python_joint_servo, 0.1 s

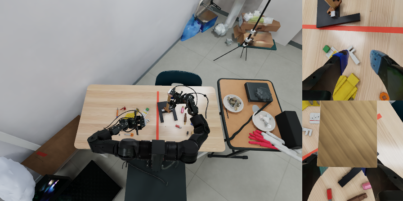R joints 54 31 -44 66 55 41 -56, 418 -84 221, 34 56 -76, 87 -50 2, 38. L joints -28 -69 60 111 -24 -25 12, 252 95 173, 35 -63 -70, -93 -16 -32, 30. Camera -160 24 1328, 46 2 -89, 4 -100 0
right.servo_j([0.938, 0.542, -0.761, 1.149, 0.964, 0.708, -0.977])
right.gripper.move(0.038)
left.servo_j([-0.491, -1.210, 1.056, 1.945, -0.425, -0.440, 0.216])
left.gripper.move(0.030)

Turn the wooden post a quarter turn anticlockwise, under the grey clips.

right.servo_j([0.936, 0.546, -0.756, 1.169, 0.961, 0.697, -0.967])
left.gripper.move(0.031)
